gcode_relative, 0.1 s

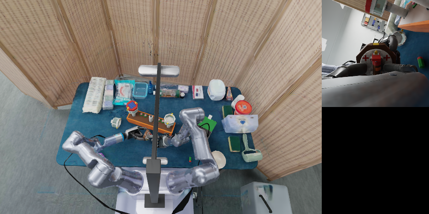R 304 48 141, 41 91 1, 31 -13 -94, 29, tips -12 99 119, -23 129 134, -28 82 85, -45 82 78, -63 85 72. L 313 72 137, -29 -93 25, 82 -37 -43, 73, tips -1 79 136, 12 145 149, 16 84 79, 34 89 74, 51 88 66. Camera -188 -7 1331, 52 -1 -85, 2 -100 3

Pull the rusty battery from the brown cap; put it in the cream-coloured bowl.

T1 G91 G1 X0.0 Y0.0 Z0.0 A0.0 B0.0 C0.0 S0.0
T2 G91 G1 X0.0 Y0.0 Z0.0 A0.0 B0.0 C0.0 S26.9
